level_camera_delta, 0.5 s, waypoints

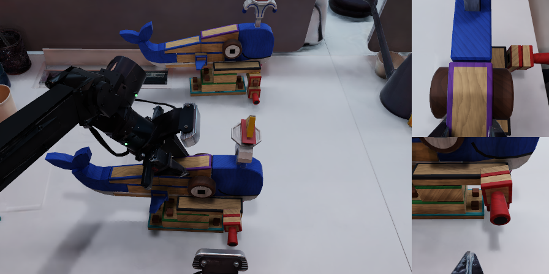R 29 613 219, 4 44 90, 100 -1 -4, 0. L -32 529 377, 69 73 -2, -4 0 -100, 31. Camera 707, 1 77 64, 100 -1 0

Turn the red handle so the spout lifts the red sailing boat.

R499499499500501501500 L501500500500500499515
